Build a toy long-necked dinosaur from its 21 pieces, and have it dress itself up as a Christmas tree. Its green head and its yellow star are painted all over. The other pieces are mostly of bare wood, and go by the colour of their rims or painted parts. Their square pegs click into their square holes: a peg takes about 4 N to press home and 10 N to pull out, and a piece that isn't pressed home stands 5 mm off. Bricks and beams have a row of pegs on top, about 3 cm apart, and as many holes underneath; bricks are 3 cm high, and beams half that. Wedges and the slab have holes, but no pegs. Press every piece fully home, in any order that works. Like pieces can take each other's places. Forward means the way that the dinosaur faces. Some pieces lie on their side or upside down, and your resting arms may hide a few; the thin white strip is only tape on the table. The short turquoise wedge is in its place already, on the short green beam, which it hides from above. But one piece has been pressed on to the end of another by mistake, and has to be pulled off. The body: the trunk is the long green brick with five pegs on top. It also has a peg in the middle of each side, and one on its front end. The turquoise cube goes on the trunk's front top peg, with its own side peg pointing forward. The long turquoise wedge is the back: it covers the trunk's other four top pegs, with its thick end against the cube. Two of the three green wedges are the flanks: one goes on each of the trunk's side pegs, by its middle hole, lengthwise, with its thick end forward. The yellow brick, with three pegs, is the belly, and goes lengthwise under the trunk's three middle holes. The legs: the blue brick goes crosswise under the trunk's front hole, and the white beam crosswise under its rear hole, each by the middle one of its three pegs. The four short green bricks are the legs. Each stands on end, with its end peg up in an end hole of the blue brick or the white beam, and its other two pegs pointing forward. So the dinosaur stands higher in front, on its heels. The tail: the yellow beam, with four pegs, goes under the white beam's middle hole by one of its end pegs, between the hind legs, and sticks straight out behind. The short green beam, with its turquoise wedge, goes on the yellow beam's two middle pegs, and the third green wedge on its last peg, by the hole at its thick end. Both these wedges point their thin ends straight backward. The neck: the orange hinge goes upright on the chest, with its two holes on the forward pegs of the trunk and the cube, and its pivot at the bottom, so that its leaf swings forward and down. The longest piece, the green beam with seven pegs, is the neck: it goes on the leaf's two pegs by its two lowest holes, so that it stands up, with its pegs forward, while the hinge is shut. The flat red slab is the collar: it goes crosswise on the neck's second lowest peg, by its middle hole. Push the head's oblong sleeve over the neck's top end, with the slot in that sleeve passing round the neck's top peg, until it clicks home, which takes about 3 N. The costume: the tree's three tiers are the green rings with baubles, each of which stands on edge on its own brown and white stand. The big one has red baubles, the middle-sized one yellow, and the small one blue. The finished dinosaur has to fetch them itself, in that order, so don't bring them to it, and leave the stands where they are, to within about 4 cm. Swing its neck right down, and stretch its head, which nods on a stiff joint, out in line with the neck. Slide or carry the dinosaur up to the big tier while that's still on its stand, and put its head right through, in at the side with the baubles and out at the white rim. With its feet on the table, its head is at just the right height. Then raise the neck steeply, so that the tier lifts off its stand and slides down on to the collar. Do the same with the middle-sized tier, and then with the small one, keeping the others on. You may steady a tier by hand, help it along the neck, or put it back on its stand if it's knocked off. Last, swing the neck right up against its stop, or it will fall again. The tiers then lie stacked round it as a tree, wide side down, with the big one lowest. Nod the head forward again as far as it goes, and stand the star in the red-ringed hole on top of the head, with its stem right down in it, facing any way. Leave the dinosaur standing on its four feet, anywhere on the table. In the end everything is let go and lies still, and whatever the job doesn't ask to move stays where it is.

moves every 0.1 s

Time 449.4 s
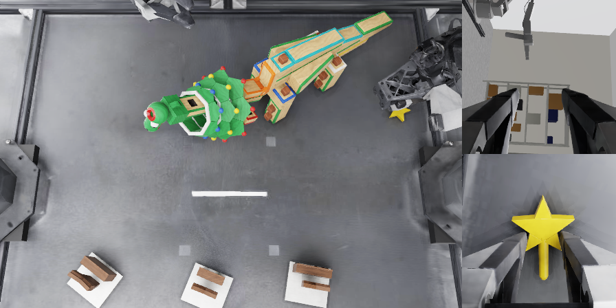C573 R587700334501600494405499469026 L486618335567501426505400503035

R495475505504506501490 L497484504503497496500
R482463515511518507490 L497484504503497496500
R470457524517527512490 L498484504503497496500
R462451526519533518490 L498487505502497496500
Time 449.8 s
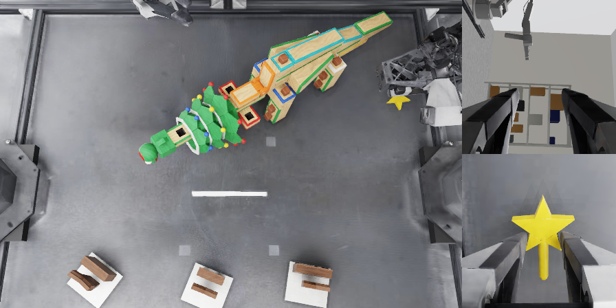C573 R582689339494600507400495495026 L486616335567501426503400502035

R459446525520535521490 L499491504501498497500
R459441521517535526490 L500495503
R460437517515533529490 L501497502
R463434511511532532490 L500497501
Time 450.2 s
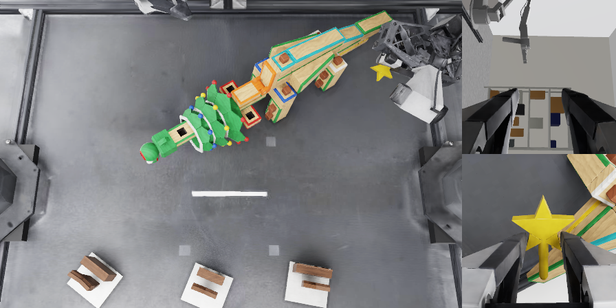C573 R570671345476591533414464536026 L486615336568500427501400501035

R464432507509530534490
R467430504506527537490
R470428502504526539490
R472428504502527543490
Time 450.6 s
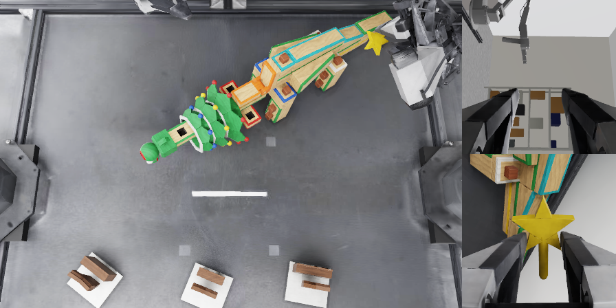C573 R561650346456574551456433559026 L486614336568500427501400501035

R472429506501526546490
R472430505498522549490
R472430502496518551490
R472429495493512552490
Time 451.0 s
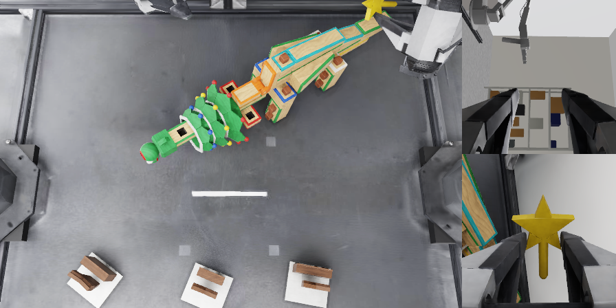C573 R553629348439546565519429568026 L486614336568500427501400501035

R471429487491505552490
R473430477487498552490
R474431470484493552490
R476437464480488547490
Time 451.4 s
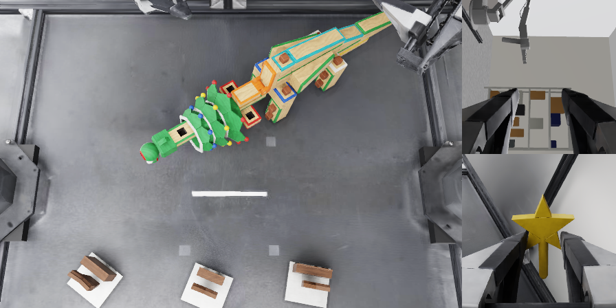C573 R545609341421514560553466578026 L486614336569500427501400501035

R478443460478484543490
R477454466480483534490
R474462473484483526490
R469474488493487515490
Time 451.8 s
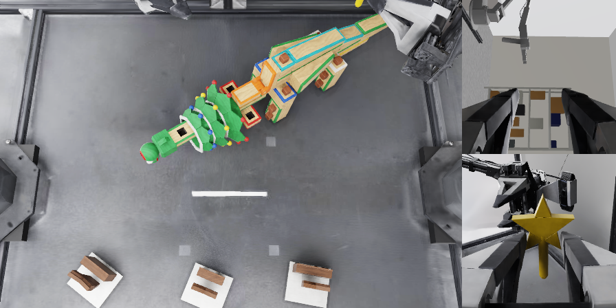C573 R537597331411494546545507589026 L486614336569500427501400501035

R465483499499492508490
R468489506501496505490
R473492508500499504490
R483491505500499504490
